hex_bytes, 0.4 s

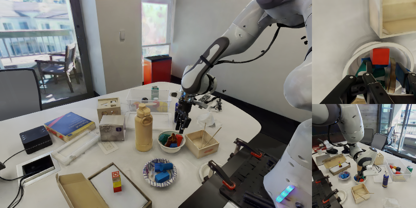R 138 549 729, -15 96 -25, 31 -20 -93, 42. Camera 648, 1 47 88, 100 -2 0

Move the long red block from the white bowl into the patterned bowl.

7EB7D98D77D182885B85E
